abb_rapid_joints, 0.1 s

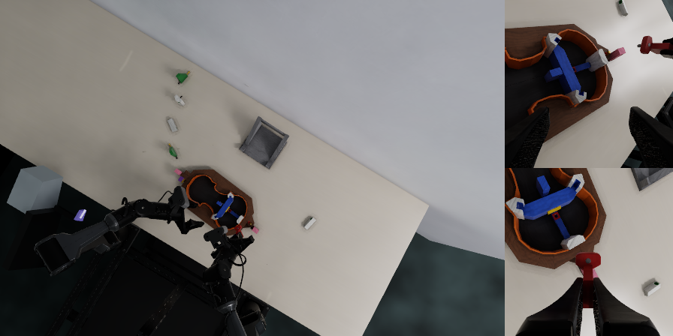R joints 53 83 -57 -26 57 6, 242 -109 165, 45 -2 -89, 76 -53 39, 9. L joints -26 81 -35 -73 34 56, 232 61 142, 26 -69 -67, -48 -70 53, 79. Camera 399 -84 1314, 7 5 -100, 50 -86 -1
T_ROB_R: MoveAbsJ [52.9,82.8,-57.0,-26.0,57.2,6.1], vmax, fine, tool0;
T_ROB_R: g_MoveTo 8.6;
T_ROB_L: MoveAbsJ [-26.4,80.9,-34.7,-73.2,33.5,56.3], vmax, fine, tool0;
T_ROB_L: g_MoveTo 79.4;

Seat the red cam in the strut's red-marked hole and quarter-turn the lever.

T_ROB_R: MoveAbsJ [47.0,87.8,-62.0,-13.7,57.3,-13.4], vmax, fine, tool0;
T_ROB_R: g_MoveTo 0.0;
T_ROB_L: MoveAbsJ [-27.4,79.2,-32.4,-74.5,28.9,69.8], vmax, fine, tool0;
T_ROB_L: g_MoveTo 79.6;
